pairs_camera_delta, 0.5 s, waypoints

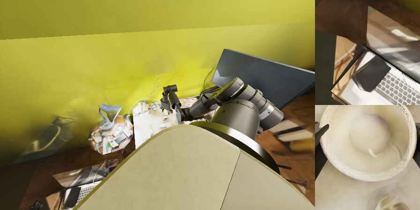R 91 76 1110, 10 56 83, 87 36 -34, 57. L -677 545 552, -56 12 82, 66 -53 53, 78. Base. Head -49 46. Camera 876, 0 -70 -72

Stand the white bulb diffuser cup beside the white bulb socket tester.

R: position x=-16 y=-44 z=-68 rotation rx=+0.4 ry=-4.6 rz=-4.3 grip=-11 | L: position x=+0 y=+0 z=+0 rotation rx=+0.0 ry=+0.1 rz=+0.1 | base forward=+0 left=+0 turn_left=+0.0
